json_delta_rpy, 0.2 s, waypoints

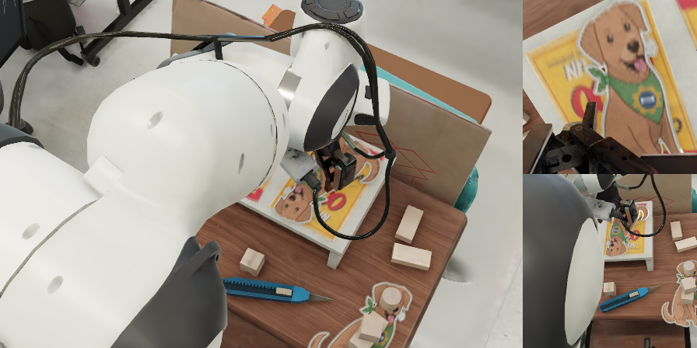R 644 -22 118, 0 -1 -100, 35 94 -1, 82. Camera 173 -236 962, 43 28 -86, 55 -83 0

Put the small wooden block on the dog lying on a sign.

{"arm": {"position": {"x": -35.1, "y": 22.8, "z": 7.0}, "rotation": {"roll": 0.6, "pitch": -0.1, "yaw": -9.4}, "grip": 0.94}}
